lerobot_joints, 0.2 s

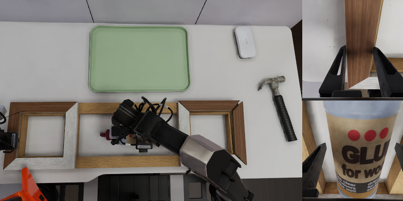R joints 56 123 -102 62 1 -35, 213 -13 46, 2 9 -100, 100 1 2, 94. L joints 24 89 -54 48 -1 24, 194 410 55, 7 1 -100, 1 -100 -1, 37. Camera 146 1 873, 21 -6 -98, -2 -100 6
{"right_j1.pos": 56.0, "right_j2.pos": 123.2, "right_j3.pos": -101.8, "right_j4.pos": 62.1, "right_j5.pos": 0.8, "right_j6.pos": -35.0, "right_grip.pos": 99, "left_j1.pos": 24.0, "left_j2.pos": 89.1, "left_j3.pos": -53.7, "left_j4.pos": 48.3, "left_j5.pos": -1.5, "left_j6.pos": 24.0, "left_grip.pos": 39}

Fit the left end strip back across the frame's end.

{"right_j1.pos": 55.9, "right_j2.pos": 124.3, "right_j3.pos": -105.7, "right_j4.pos": 66.6, "right_j5.pos": 1.2, "right_j6.pos": -35.2, "right_grip.pos": 100, "left_j1.pos": 23.5, "left_j2.pos": 89.4, "left_j3.pos": -53.9, "left_j4.pos": 48.8, "left_j5.pos": -1.7, "left_j6.pos": 23.5, "left_grip.pos": 60}
